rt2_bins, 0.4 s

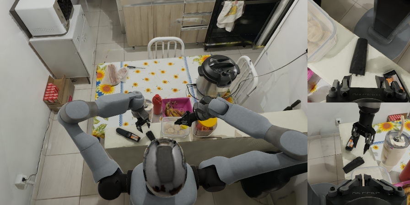R 332 -113 199, 11 67 -74, 98 -18 -2, 5. L 361 73 60, -21 -15 -97, -59 81 0, 53. Camera -128 30 1229, 51 -2 -86, -7 -100 -2

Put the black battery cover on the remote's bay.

0 129 123 129 134 126 134 245 128 123 128 127 129 118 119
